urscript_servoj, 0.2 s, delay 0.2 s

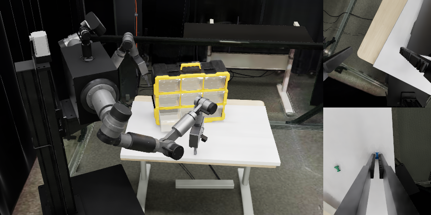R joints 147 -96 -111 -54 15 109 59, 450 -164 16, 0 1 -100, -61 -79 -1, 7. L joints -109 -84 107 -134 -8 134 -24, 392 401 139, 30 1 -95, 2 -100 0, 92. Camera -256 -1453 1286, 31 76 -56, 93 -38 0
servoj([2.5652, -1.6837, -1.9323, -0.9377, 0.2621, 1.8998, 1.0327]) # right
rq_move(235) # right
servoj([-1.9024, -1.4739, 1.8658, -2.3380, -0.1321, 2.3374, -0.4107]) # left
rq_move(0) # left

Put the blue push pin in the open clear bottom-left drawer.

servoj([2.5715, -1.6840, -1.9287, -0.9523, 0.2630, 1.9218, 1.0350]) # right
rq_move(255) # right
